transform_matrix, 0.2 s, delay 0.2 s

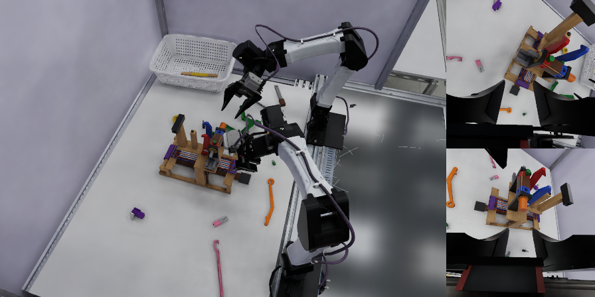R 317 -113 212, 21 90 -37, 87 0 50, 50. L 257 71 208, 81 15 -57, 38 -87 31, 59. Camera 126 621 1074, 16 -55 -82, -96 -28 -1
right matrix: -0.447 0.868 0.215 0.317 0.428 -0.003 0.904 -0.113 0.785 0.496 -0.370 0.212; gripper: 0.050
left matrix: 0.454 0.381 0.805 0.257 0.467 -0.872 0.149 0.071 0.759 0.308 -0.574 0.208; gripper: 0.059

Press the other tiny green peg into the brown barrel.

right matrix: -0.675 0.689 0.264 0.318 0.353 -0.013 0.936 -0.075 0.648 0.725 -0.235 0.212; gripper: 0.049
left matrix: 0.455 0.530 0.715 0.252 0.705 -0.705 0.074 0.092 0.544 0.471 -0.695 0.195; gripper: 0.060
